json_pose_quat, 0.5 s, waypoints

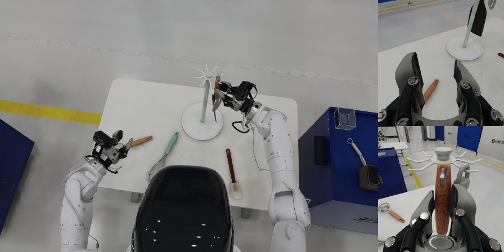R 657 -85 374, 52 85 10, 85 -53 2, 23. L 469 261 276, 84 -52 -14, -53 -85 0, 45. Camera 78 -8 1292, 41 3 -91, 7 -100 0
{"right": {"position": [0.657, -0.085, 0.374], "rotation": [0.355, -0.584, -0.334, -0.649], "gripper": 0.023}, "left": {"position": [0.469, 0.261, 0.276], "rotation": [0.179, 0.724, -0.209, 0.632], "gripper": 0.045}}

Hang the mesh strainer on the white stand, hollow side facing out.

{"right": {"position": [0.658, -0.087, 0.371], "rotation": [0.350, -0.587, -0.339, -0.646], "gripper": 0.036}, "left": {"gripper": 0.046}}
